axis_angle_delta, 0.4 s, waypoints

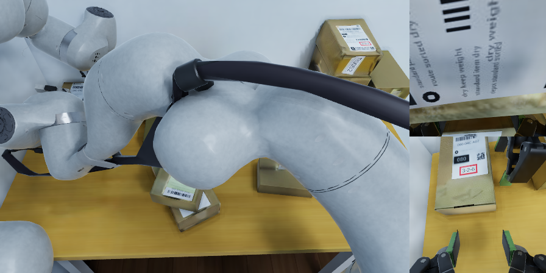R 477 381 69, 64 8 -76, -4 -99 -14, 65. L 629 328 22, -3 25 -97, -100 1 4, 86. Camera -104 -6 716, 65 -3 -76, -3 -100 1

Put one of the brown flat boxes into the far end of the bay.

right position: -5.8 -7.1 2.9; rotation: -0.18 0.94 -0.28 6.0; gripper: 6.4
left position: 0.3 1.8 -0.1; rotation: -0.04 -0.94 0.33 1.5
